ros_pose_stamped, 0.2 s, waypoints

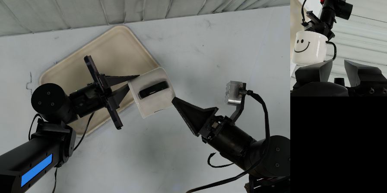R 384 -67 241, 69 72 0, -14 13 98, 27. L 468 8 172, 35 -93 -4, -84 -30 -45, 4. Camera 260 9 759, 27 -3 -96, -11 -99 0
right_pose: {position: {x: 0.3845, y: -0.0670, z: 0.2406}, orientation: {x: 0.196, y: 0.678, z: 0.629, w: 0.326}}
right_gripper: {position: 0.0271}
left_pose: {position: {x: 0.4684, y: 0.0079, z: 0.1721}, orientation: {x: 0.484, y: -0.535, z: 0.644, w: 0.252}}
left_gripper: {position: 0.0044}

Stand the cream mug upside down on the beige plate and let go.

right_pose: {position: {x: 0.3843, y: -0.0673, z: 0.2413}, orientation: {x: 0.197, y: 0.677, z: 0.627, w: 0.332}}
right_gripper: {position: 0.0265}
left_pose: {position: {x: 0.4679, y: 0.0039, z: 0.1801}, orientation: {x: 0.476, y: -0.528, z: 0.656, w: 0.254}}
left_gripper: {position: 0.0000}
